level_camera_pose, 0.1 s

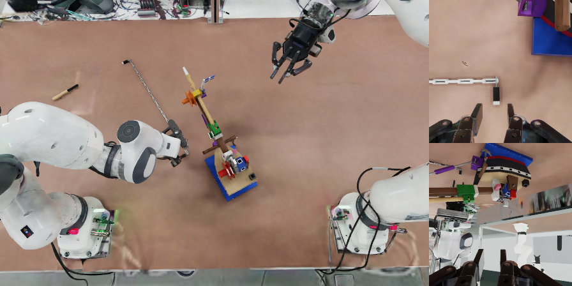R 190 668 459, -55 40 -74, 81 2 -59, 22. L -161 985 307, 24 96 12, 52 -3 -85, 32. Camera 1042, -1 94 34, 100 1 0
R548667365445540426581502441022 L460746327524596512552497415032

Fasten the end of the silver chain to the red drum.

R548667365445540426581503441021 L462753328524597510553496415032
